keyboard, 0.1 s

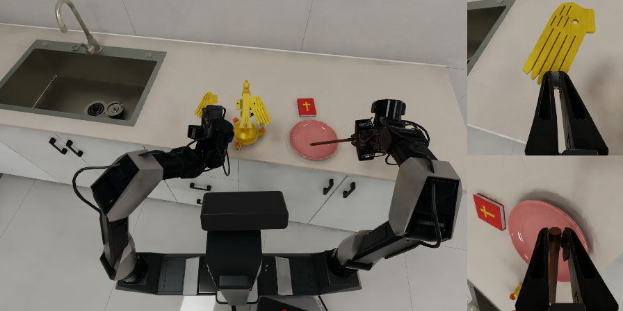R 369 700 459, 2 83 56, 10 55 -83, 11. L -106 649 514, -21 25 94, 94 30 13, 7. Camera 798, -2 87 50, 100 2 0

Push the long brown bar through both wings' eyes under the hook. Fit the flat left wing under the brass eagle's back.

R> a6 r4 i2 e1 x11 L> d7 r7 s9 i1 j2 x7
